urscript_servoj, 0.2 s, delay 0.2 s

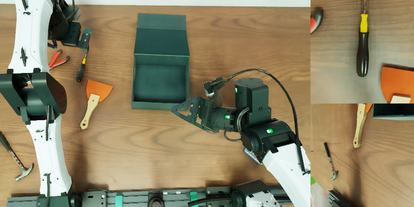R joints 14 61 38 -26 -46 40, 232 -76 189, 25 82 -52, -1 -54 -84, 97. L joints 1 144 150 -96 1 11, 472 265 144, -1 0 -100, -15 -99 0, 99. Camera 63 29 785, 32 -4 -95, -3 -100 4
servoj([0.2442, 1.0607, 0.6605, -0.4565, -0.8023, 0.7056]) # right
rq_move(6) # right
servoj([0.0103, 2.5103, 2.6212, -1.6724, 0.0214, 0.1966]) # left
rq_move(1) # left

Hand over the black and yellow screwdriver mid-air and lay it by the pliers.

halt
